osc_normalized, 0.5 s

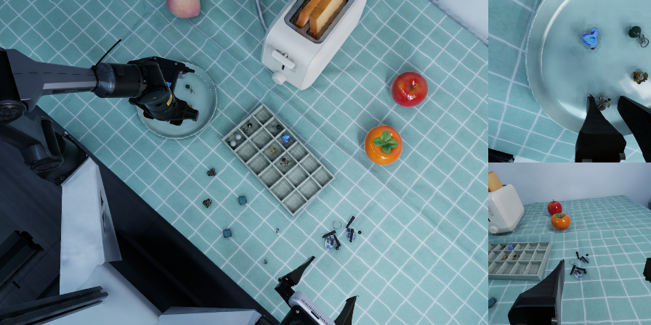R 172 -299 125, 93 0 -37, -4 -100 -7, 100. L 221 179 22, 1 0 -100, 44 -90 0, 33. Camera 113 -146 1030, 14 13 -98, 66 -75 -1

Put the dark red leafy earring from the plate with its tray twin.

[0.000, 0.000, 0.000, 0.000, 0.000, 0.000, -1.00, 0.004, -0.001, 0.002, -0.003, -0.005, 0.005, 1.00]
